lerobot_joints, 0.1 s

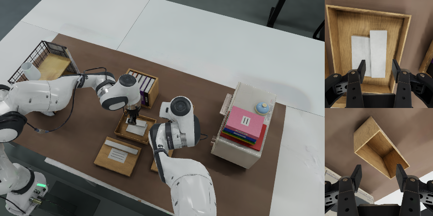R joints 27 -14 -8 -136 -12 142 -116, 519 -236 193, 35 3 -94, 54 81 22, 55. L joints -29 20 -16 -105 7 125 -144, 490 13 65, 0 0 -100, 99 17 0, 51. Camera 5 -341 1189, 46 19 -87, 38 -93 0
{"right_j1.pos": 26.7, "right_j2.pos": -14.2, "right_j3.pos": -7.8, "right_j4.pos": -136.2, "right_j5.pos": -11.6, "right_j6.pos": 142.1, "right_j7.pos": -116.3, "right_grip.pos": 63, "left_j1.pos": -29.2, "left_j2.pos": 19.5, "left_j3.pos": -15.9, "left_j4.pos": -105.5, "left_j5.pos": 6.8, "left_j6.pos": 124.7, "left_j7.pos": -144.0, "left_grip.pos": 58}

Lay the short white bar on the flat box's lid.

{"right_j1.pos": 26.7, "right_j2.pos": -14.2, "right_j3.pos": -7.8, "right_j4.pos": -136.2, "right_j5.pos": -11.6, "right_j6.pos": 142.1, "right_j7.pos": -116.3, "right_grip.pos": 63, "left_j1.pos": -29.4, "left_j2.pos": 20.0, "left_j3.pos": -15.6, "left_j4.pos": -106.3, "left_j5.pos": 7.0, "left_j6.pos": 126.1, "left_j7.pos": -144.1, "left_grip.pos": 58}
